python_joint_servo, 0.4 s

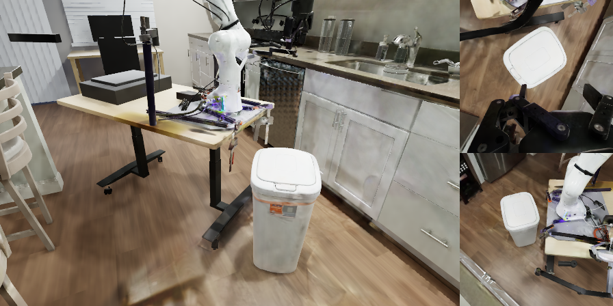R joints -8 -22 -16 -127 0 98 -10, 375 -158 203, -9 15 -98, 22 97 13, 88. Camera 689 -1147 314, -45 75 -49, 86 52 0
arm.servo_j([-0.143, -0.380, -0.281, -2.215, 0.007, 1.715, -0.167])
arm.gripper.move(0.088)

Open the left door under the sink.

arm.servo_j([0.009, -0.166, -0.171, -2.218, -0.035, 2.055, -0.136])
